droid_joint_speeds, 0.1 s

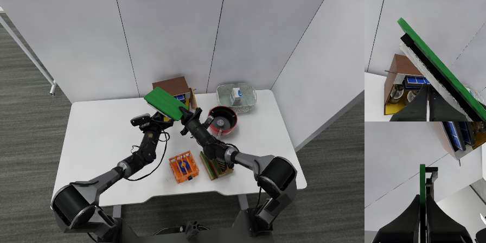R joints 42 100 -54 17 -41 109, 407 -8 276, 87 50 -2, -29 48 -83, 6. L joints -40 86 -51 -59 -33 23, 389 80 293, 95 -26 -19, -15 -88 45, 0. Camera -97 25 1035, 51 -4 -86, -6 -100 0

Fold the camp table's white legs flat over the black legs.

[0.00, 0.00, 0.00, -0.01, 0.00, 0.00, 1.00, -0.01, 0.00, 0.02, 0.01, -0.02, -0.02, 1.00]
